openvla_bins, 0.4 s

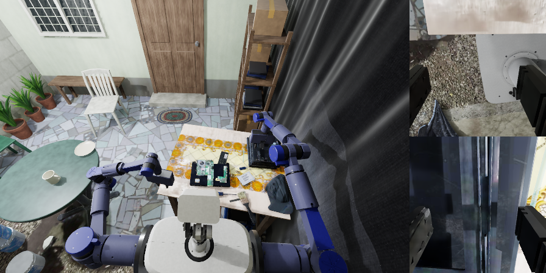R 375 74 1224, 1 67 74, -99 -7 8, 44. L -242 283 1031, 0 67 75, 98 16 -14, 47. Camera 1096, 0 -67 -74

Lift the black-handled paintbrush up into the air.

110 178 70 128 128 128 138 128 128 128 128 128 128 144
